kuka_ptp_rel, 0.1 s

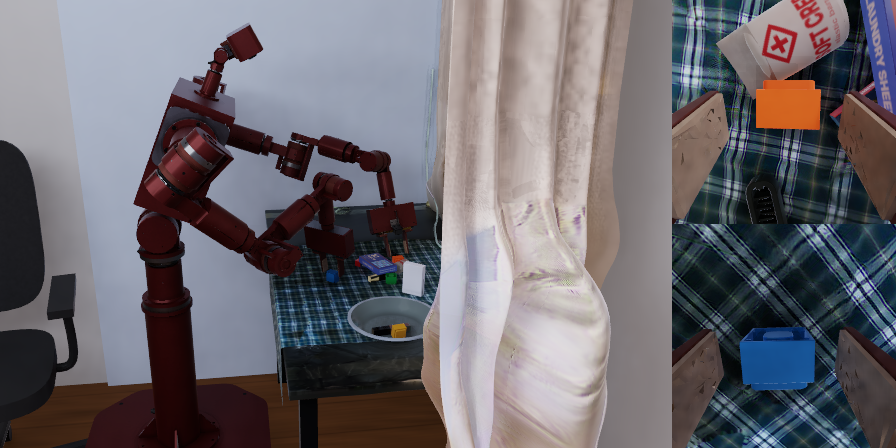R joints 158 -110 -115 -68 7 106 -12, 370 -11 39, 12 13 -98, 73 -68 0, 50. L joints -6 102 -11 -30 -80 64 46, 583 76 49, 13 -34 -93, -99 -13 -9, 50. Camera 119 -1829 850, 13 93 -34, 99 -14 0

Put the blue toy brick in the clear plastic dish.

R: PTP_REL {A1 -0.19, A2 0.08, A3 -0.14, A4 0.34, A5 -0.04, A6 -0.63, A7 0.00}
R: GRIP(43.9)
L: PTP_REL {A1 -0.18, A2 0.89, A3 0.02, A4 2.13, A5 -0.54, A6 -0.23, A7 1.33}
L: GRIP(43.5)
